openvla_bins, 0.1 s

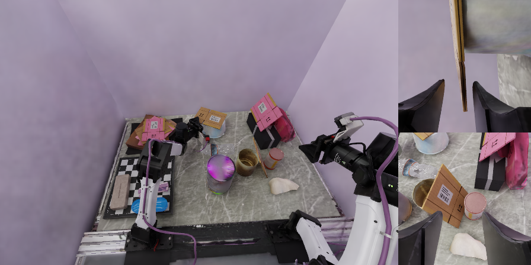R 385 42 565, -29 -47 83, 95 -27 18, 48. L -10 -70 982, 63 -52 58, -8 71 70, 34. Camera 826, -3 -63 -78

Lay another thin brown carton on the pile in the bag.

128 128 128 128 128 128 138 129 127 129 128 128 128 97
